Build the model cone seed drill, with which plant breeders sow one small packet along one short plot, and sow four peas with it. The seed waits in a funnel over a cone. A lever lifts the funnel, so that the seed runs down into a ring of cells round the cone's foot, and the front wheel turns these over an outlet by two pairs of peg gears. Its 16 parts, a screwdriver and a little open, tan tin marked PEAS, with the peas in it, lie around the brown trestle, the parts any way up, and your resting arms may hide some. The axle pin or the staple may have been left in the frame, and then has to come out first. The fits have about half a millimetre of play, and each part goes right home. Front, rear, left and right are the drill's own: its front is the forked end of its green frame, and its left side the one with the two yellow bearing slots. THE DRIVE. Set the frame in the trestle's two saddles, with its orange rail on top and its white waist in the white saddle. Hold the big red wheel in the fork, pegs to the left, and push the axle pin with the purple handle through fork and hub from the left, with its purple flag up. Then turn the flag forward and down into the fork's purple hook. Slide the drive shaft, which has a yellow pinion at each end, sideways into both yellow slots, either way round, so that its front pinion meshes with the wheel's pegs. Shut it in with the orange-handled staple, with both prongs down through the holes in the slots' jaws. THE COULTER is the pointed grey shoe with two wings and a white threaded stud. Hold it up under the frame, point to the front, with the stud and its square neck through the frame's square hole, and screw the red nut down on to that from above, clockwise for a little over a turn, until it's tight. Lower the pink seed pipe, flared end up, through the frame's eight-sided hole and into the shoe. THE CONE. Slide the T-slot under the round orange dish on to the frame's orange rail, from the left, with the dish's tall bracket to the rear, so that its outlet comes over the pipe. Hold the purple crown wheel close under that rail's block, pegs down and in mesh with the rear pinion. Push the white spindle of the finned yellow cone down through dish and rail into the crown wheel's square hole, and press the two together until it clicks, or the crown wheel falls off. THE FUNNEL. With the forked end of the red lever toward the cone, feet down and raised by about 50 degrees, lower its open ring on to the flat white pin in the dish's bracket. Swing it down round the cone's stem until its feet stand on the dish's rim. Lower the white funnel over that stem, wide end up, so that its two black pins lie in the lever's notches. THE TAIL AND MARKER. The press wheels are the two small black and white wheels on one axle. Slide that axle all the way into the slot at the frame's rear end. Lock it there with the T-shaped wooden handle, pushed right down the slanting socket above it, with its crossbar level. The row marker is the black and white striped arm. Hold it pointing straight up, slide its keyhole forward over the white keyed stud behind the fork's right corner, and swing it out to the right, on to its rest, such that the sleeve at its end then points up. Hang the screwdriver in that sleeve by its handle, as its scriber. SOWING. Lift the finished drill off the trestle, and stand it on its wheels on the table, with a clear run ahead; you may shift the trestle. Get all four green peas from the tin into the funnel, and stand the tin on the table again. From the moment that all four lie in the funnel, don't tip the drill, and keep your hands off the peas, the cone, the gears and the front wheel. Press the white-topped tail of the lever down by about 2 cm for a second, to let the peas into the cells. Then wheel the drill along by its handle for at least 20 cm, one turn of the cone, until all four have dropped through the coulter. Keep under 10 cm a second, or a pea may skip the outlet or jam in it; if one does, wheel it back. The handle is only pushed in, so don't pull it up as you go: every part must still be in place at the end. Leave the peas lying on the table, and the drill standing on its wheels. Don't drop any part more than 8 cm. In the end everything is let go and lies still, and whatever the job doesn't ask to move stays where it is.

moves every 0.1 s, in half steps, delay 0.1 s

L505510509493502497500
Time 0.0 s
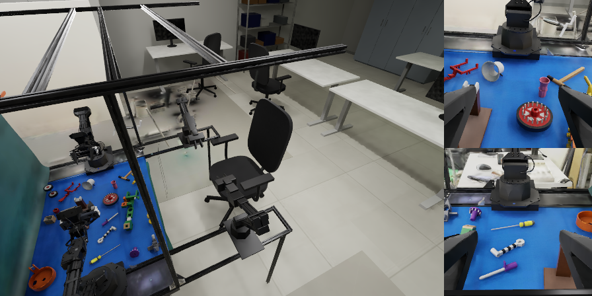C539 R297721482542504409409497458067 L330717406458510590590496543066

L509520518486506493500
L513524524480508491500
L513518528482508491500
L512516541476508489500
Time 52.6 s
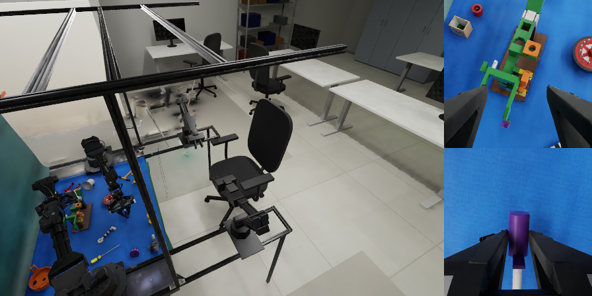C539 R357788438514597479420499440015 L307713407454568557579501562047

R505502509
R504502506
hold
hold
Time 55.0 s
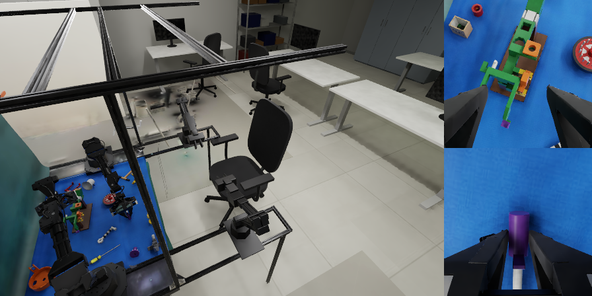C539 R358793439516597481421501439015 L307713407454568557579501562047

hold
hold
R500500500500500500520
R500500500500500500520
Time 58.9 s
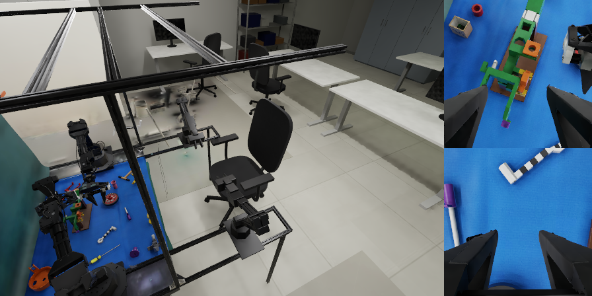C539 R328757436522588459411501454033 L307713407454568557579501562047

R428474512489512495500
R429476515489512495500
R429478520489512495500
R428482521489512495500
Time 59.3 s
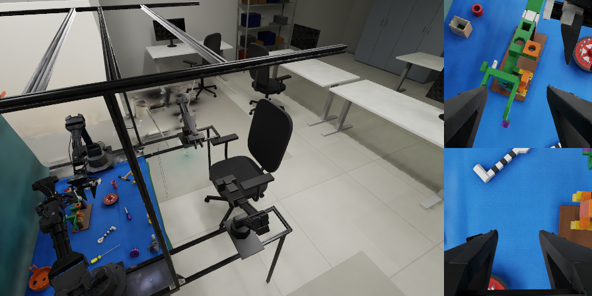C539 R314748439522583449408501461033 L307713407454568557579501562047

R429484524488512497500
R429490528488514497500 L515504520495510497500
R430494531488514497500 L528506540491518496500
R430496531488514497500 L539508554489522495500
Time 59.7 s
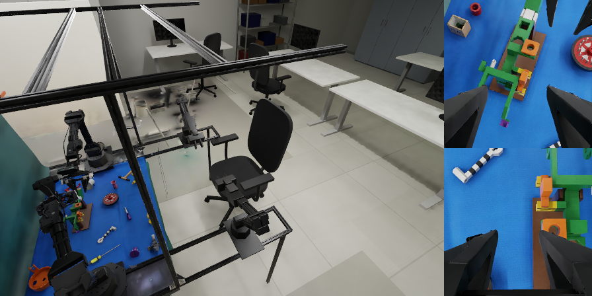C539 R303742443521578440406500467033 L308714408456569557580501560047

R432500536490514498500 L536514564487524494495
R432506541490514498500 L530520572485524495495
R436508543490514498500 L526524572485522495500
R447516541495512497500 L523528573485522495500
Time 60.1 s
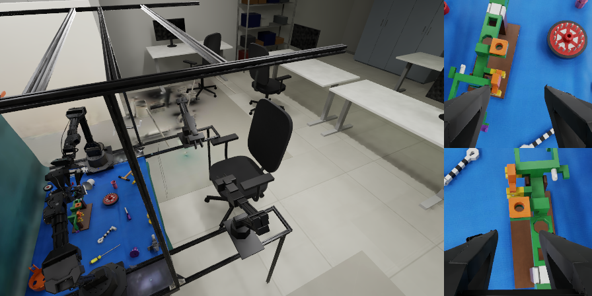C539 R291737450517570431403499475033 L314717419467575557588502548043

R459522540498508499500 L520536571483520494500
R468528540500506500500 L520540571483518494500
R480530524 L519546567483518494492
R490530506506504501500 L516548565483516494492
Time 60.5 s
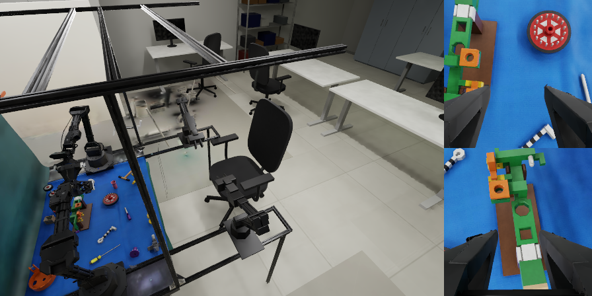C539 R284736458515566426402499480033 L317724432476582552593503538041

R499530497506502501500 L513548561485514495500
R500530496508500502500 L510554558485514495500
R501530494509502500500 L509556555485512495500
R503528495509502500500 L508558554485512495500
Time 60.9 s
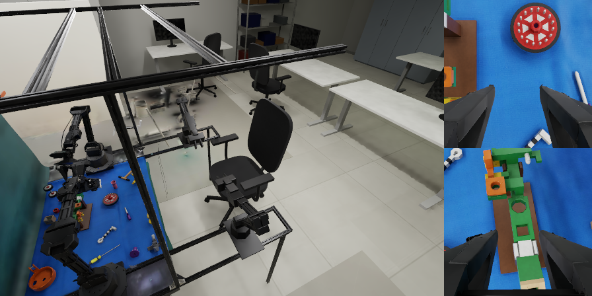C539 R283736459514565426402499480033 L319734443483588544596503529036

R502524496506500501500 L505558551485510495500
R502516496 L504560548485510495500
R501510498 L502560547486510496500
R501508498 L503536530492506498500
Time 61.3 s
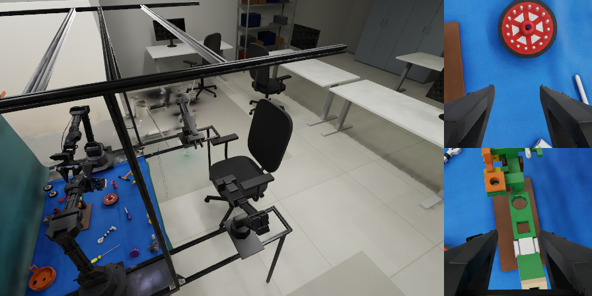C539 R283739458514567427402500481033 L319746452489593536597503524036

L502536528492506498500
L500546533490506498500
L500560538488508497500
L503536526493506497500
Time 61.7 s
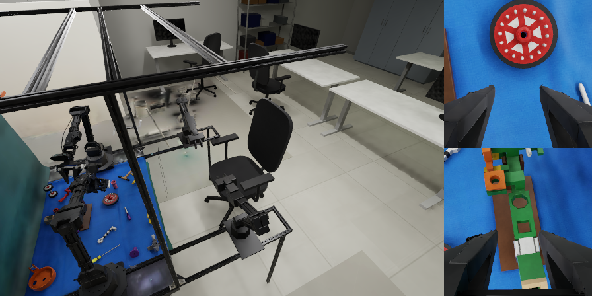C539 R283740458514568428402499480033 L319756457492595529598502521036

L502528523496504498500
L500526524498504499500
L500530524496504498500
L501522522
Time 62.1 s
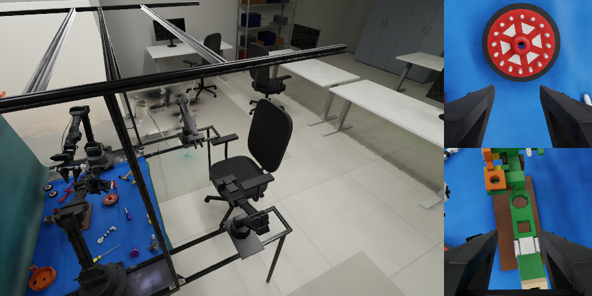C539 R283740458514568428402499480033 L318765461494597525598501519036

L502512519500504500500
L502506514
L504504511
L502502510502502501500
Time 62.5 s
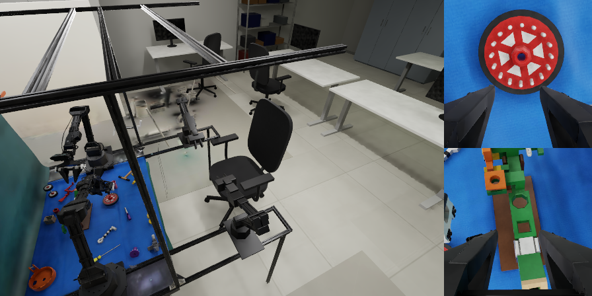C539 R283740458514568428402499480033 L318770464495597523598501518036

L503502508
L505500509
L506502507500502500500
L504496506
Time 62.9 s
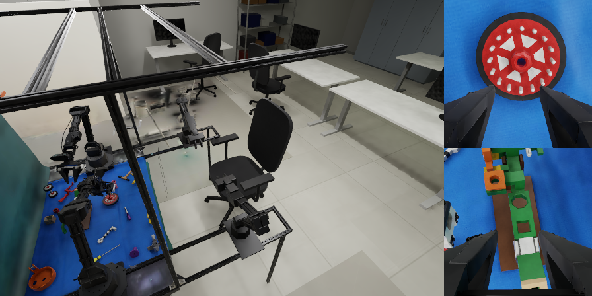C539 R283740458514568428402499480033 L317773464495597522598501518036

L505490504
L503484504
L503484504
L503484504
L503486504
L503486504
L503486504
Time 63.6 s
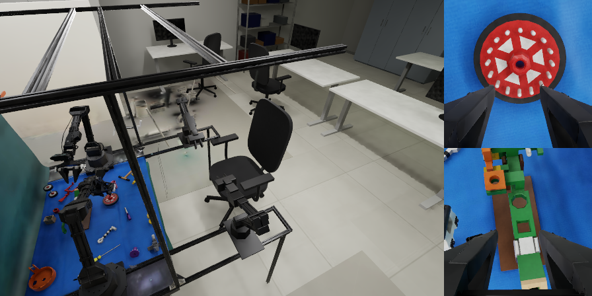C539 R283740458514568428402499480033 L318774465495598522598501517036

L501488503
L500490500
L499490502
L499490502
L499492502
L498494499
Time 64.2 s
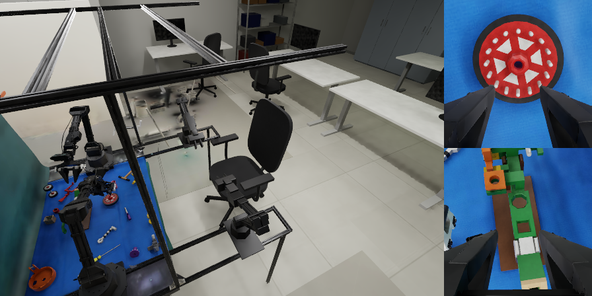C539 R283740458514568428402499480033 L318773465495597522599501517036

hold
hold
hold
hold
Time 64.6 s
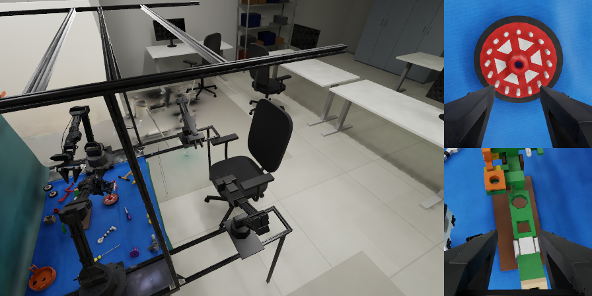C539 R283740458514568428402499480033 L318772465495597523599501517036

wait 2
L500512504502500501500
L498522510504500500500
L498538510
L500552504
L502554496495500497500
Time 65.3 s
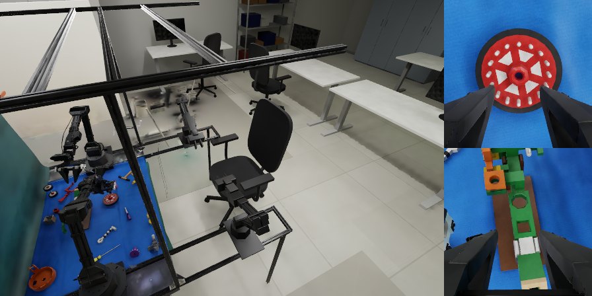C539 R283740458514568428402499480033 L317772468494596527599502517036

L503554495493500497500
L502554496493500497500
L502548496492500498500
L502544496494500499500
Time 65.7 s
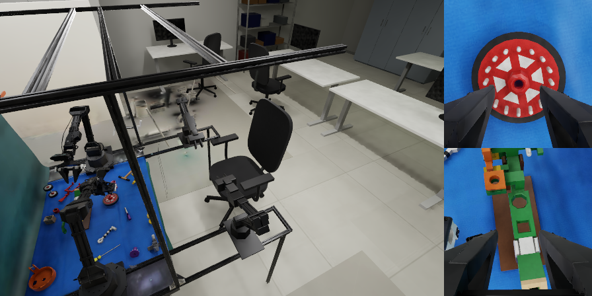C539 R283740458514568428402499480033 L317777468494596526599501517036

L501540498
L501542498
L502540496495500497500
L503540495493500497500
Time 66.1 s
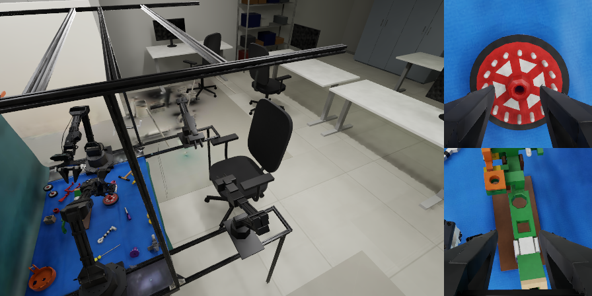C539 R283740458514568428402499480033 L317780469494596527599501517036

L503540495493500497500
L503534495495500497500
L502528496
L501524498
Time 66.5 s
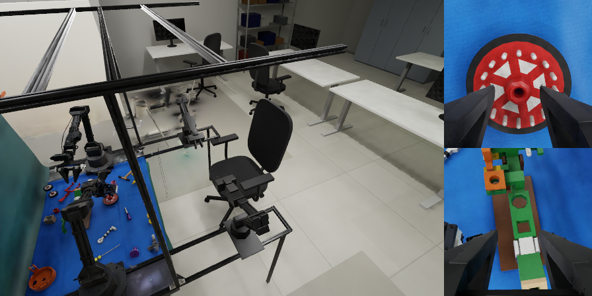C539 R283740458514568428402499480033 L317782469495596526599501517036

L502524496
L503526495
L502522496
L502518496
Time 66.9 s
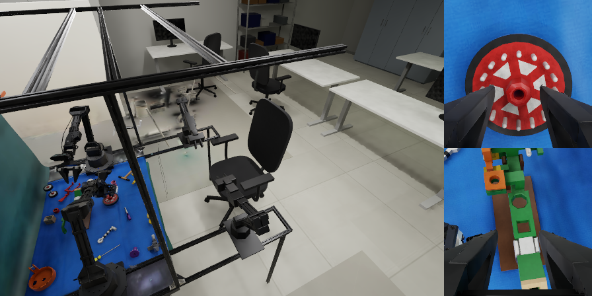C539 R283740458514568428402499480033 L317783469495597525599501517036

L501510498
L501506498
hold
hold
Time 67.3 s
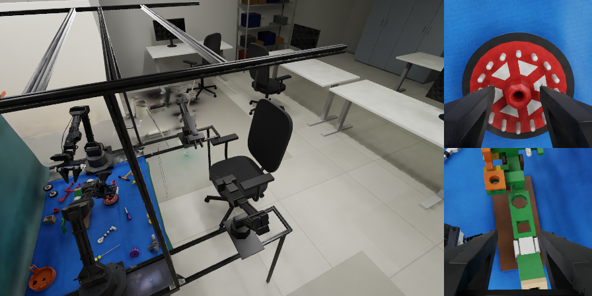C539 R283740458514568428402499480033 L317785468495597524599501517036

hold
L500502500499500502464
L500500500500500500464
L501502498498500499480
L500500500498498499480
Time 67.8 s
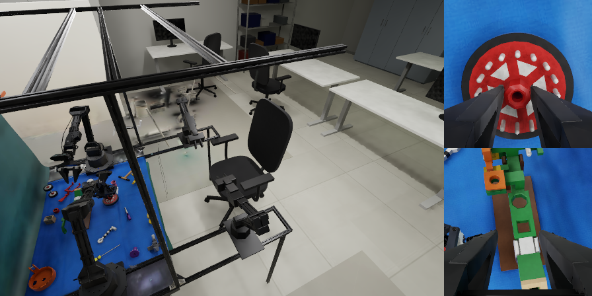C539 R283740458514568428402499480033 L317785468495597524599501517021

L500500500500500500480
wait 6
L503488493496500498490
L506476487493500497490
L511460468486492502490
L514442451480482510490
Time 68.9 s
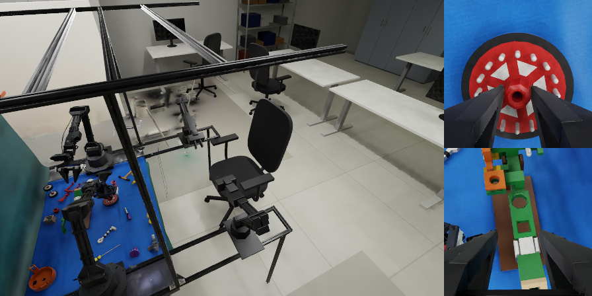C539 R283740458514568428402499480033 L318785466496598520598500517021

L510436441478478518490
L505436434477478525490
R508498493514498498500 L497444430477476529490
R519500483527498495500 L495448431479476530490
